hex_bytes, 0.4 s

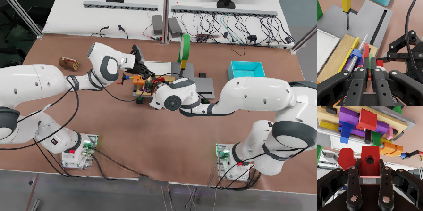R -18 819 508, -23 68 69, -94 3 -35, 37. L -34 761 533, 72 69 11, 32 -18 -93, 6. Camera 1113, 1 91 41, 100 -1 0

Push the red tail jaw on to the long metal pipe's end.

800800800800800800FFF7B9805844800800800FE9
